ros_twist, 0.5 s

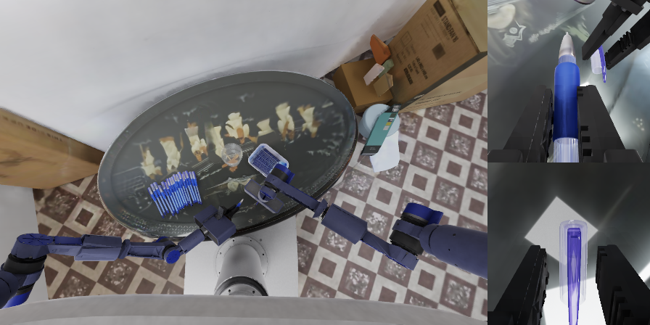R 270 -76 17, -1 -1 -100, -59 -81 1, 19. L 225 31 57, 56 -70 -44, -51 -71 49, 9. Base. Head 0 76. Camera 216 0 932, 22 0 -97, 2 -100 0

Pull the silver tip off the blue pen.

right_twist: {linear: {x: 0.003, y: 0.009, z: 0.036}, angular: {x: 0.02, y: -0.01, z: -0.01}}
right_gripper: {position: 0.020}
left_twist: {linear: {x: 0.000, y: 0.000, z: 0.000}, angular: {x: 0.00, y: 0.00, z: 0.00}}
left_gripper: {position: 0.000}
cmd_vel: {linear: {x: 0.000, y: 0.000}, angular: {z: 0.000}}
head: {pan: 0.00, tilt: 0.00}
